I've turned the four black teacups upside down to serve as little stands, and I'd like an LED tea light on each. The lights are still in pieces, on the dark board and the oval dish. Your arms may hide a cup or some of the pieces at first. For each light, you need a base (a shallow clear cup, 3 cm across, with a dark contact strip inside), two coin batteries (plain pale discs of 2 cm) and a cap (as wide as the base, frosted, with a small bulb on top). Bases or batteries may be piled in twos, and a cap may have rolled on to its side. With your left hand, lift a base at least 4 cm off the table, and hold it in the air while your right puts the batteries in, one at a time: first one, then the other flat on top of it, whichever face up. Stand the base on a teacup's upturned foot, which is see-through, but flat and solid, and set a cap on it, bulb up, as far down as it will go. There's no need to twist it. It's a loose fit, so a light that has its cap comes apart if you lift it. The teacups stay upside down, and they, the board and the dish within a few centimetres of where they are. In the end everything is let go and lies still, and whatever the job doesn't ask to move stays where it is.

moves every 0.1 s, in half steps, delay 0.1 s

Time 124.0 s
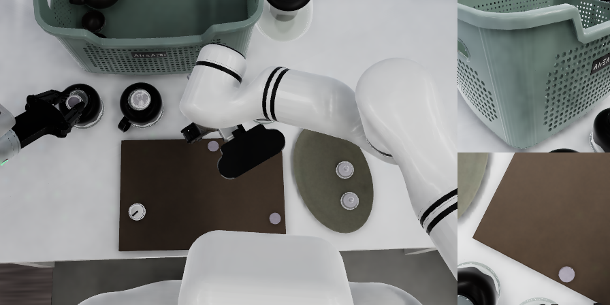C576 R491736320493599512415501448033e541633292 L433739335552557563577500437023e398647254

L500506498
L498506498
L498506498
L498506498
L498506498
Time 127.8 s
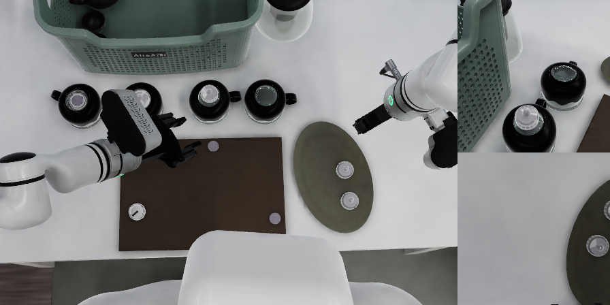C576 R559727321494599512415501448033e603620286 L485736318557572539553505415038e402642265

L555500484496510504500
L561504482496512504500e532518524
L580498477498516502500e541524523
L553502481494506500500
L553502485498510502500
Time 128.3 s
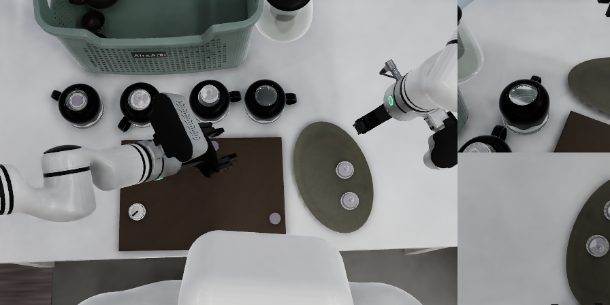C576 R559727321494599512415501448033e603620286 L501736313558575532543504410038e410645272

L559506482498512504500
L576500477496514502500
L553500483496510502500
L553500485498510502500e537516510
L561504484498512504500e546522509
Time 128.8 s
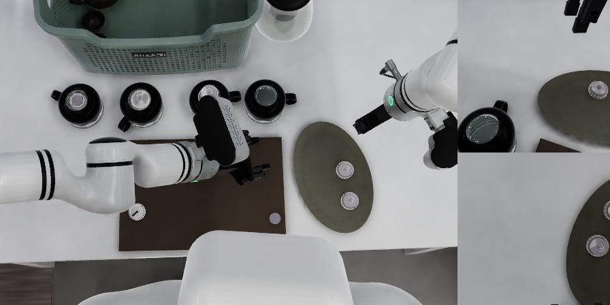C576 R559727321494599512415501448033e603620286 L514737309559577525535503407038e419646279

L572502475494512500500
L553502481498510500500
L543502487498508500500
L537502488498508502500
L537498490500508500500e528510502
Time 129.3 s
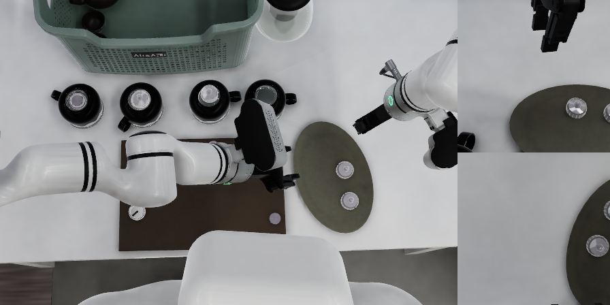C576 R559727321494599512415501448033e603620286 L528738305560578517526501403038e431648282

L531500490500506500500e520518493
L521504489
L516502493498502500500
L514500497
L514500497498504500500
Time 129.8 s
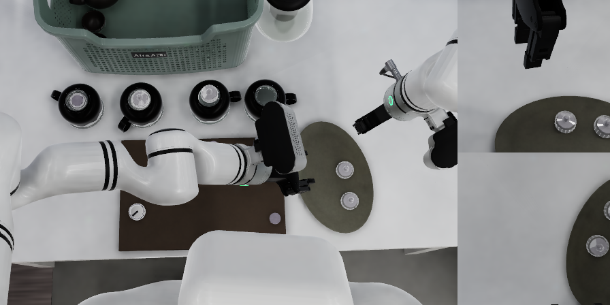C576 R559727321494599512415501448033e603620286 L534738303560578514522501402038e436650283

L514500495
L514500497e509512493
L512500495500502500500e507516490
L506502496
hold
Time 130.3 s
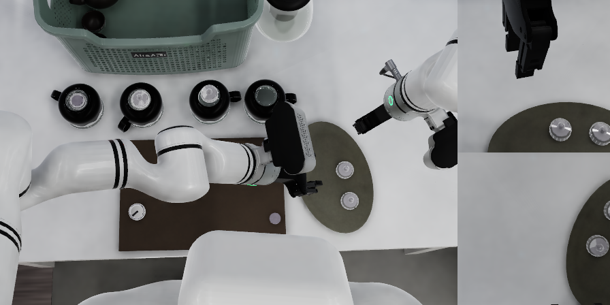C576 R559727321494599512415501448033e603620286 L537738302561579512520500402038e439651283

hold
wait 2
L526512506500496500500
L551524509500492500500
L568530504500492500500
L570530505500492500500
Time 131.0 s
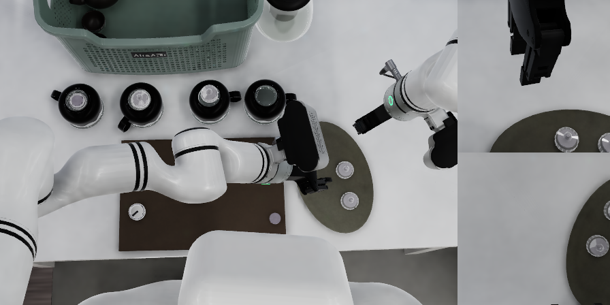C576 R559727321493599512415501448033e603620286 L543742305560579515524500403038e445653281

L550520501
L534520498500498500500
L526528504
L524528502
L518526499
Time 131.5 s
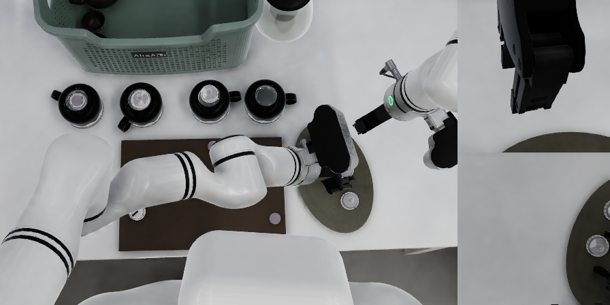C576 R559727321493599512415501448033e603620286 L553748306559579517527501404038e459656278

L510518499
L508508505
L504502502500500498485
L504498504500500498485
L500500502500498500490
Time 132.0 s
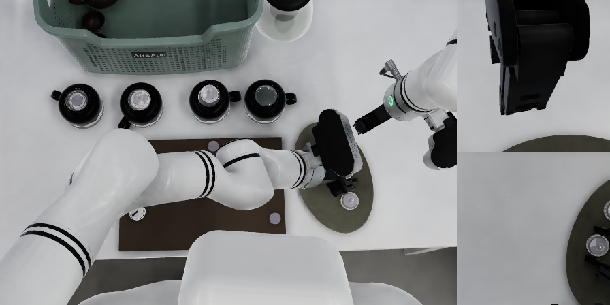C576 R559727321493599512415501448034e603620286 L555752306559579517527500404031e467651280

L498500502500498500494
L498500500502502502494
L498500502500500500494
L498482502500500500504e483496509
L496462502
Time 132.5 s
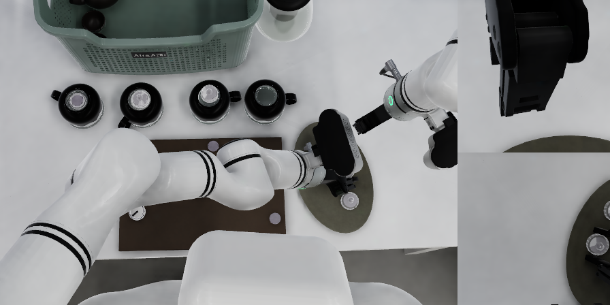C576 R559727321493599512415501448034e603620286 L555751306559579517528499404029e466650280

L486448507
L475442512
L479464513e459500509
L491490509e480512497
L496504498
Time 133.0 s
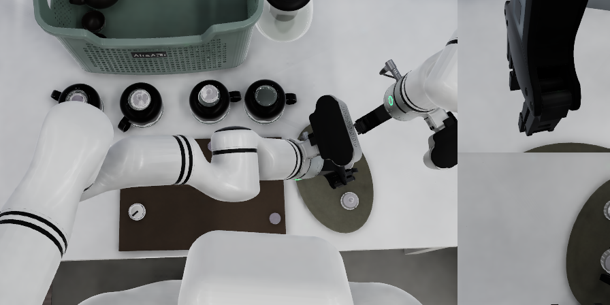C576 R559727321493599512415501448034e603620286 L552741307559579517528501404029e458647285

L502500494
hold
hold
hold
hold
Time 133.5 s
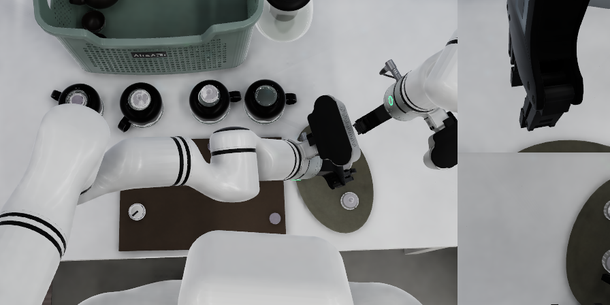C576 R559727321493599512415501448034e603620286 L552741307559579517528500404029e456649284

L472498504502496500500
L441496510502492500500
L441498518504492500500
L441496518502490500500e435524482
L435492514502490498500
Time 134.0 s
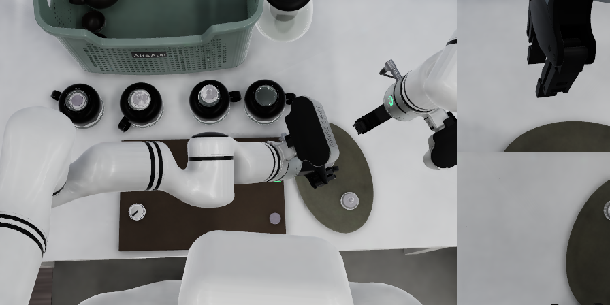C576 R559727321493599512415501448034e603620286 L543740308559578521532501405029e447651283

L421496519502486498500
L441498516502490500500
L443498514502492500500
L435492516502490498500
L421496519502486498500e430510461
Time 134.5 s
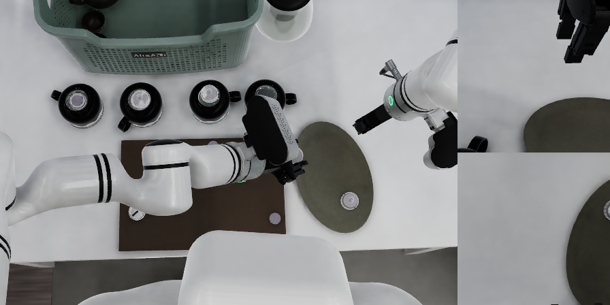C576 R559727321493599512415501448034e603620286 L530738310558577526538502408029e433654279

L443498514502490500500e452510467
L441498512502490500500
L435492514504490496500
L419496519502488498500
L441498512502492500500
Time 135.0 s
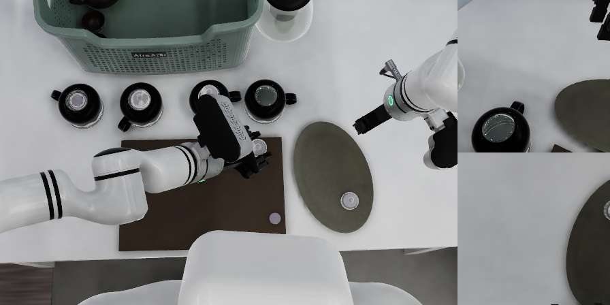C576 R559727321493599512415501448034e603620286 L514737313557575533546503411029e419655270

L445496512502492498500
L437492512502490496500
L419494519502488498500
L441496512502492500500
L441498512502492500500e468492466
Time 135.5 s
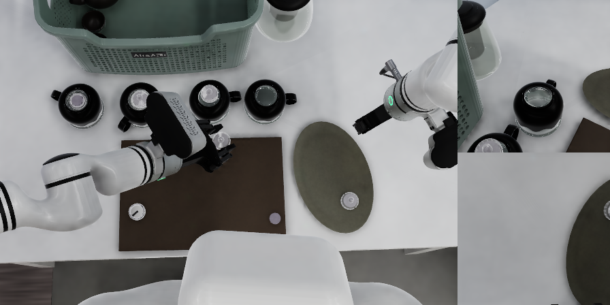C576 R559727321493599512415501448034e603620286 L497736316556573539554503416029e407651263

L437492512504492496500e464488462
L421496513500486496500
L441498510502492498500
L441498510502492498500
L431496512502490498500
